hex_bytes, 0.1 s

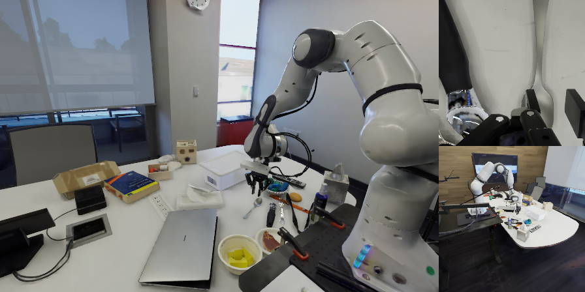R 198 570 899, -6 99 -8, -83 0 56, 28. Camera 657, 1 35 94, 100 -3 0

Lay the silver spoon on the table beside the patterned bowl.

81E80087E800800800AE4
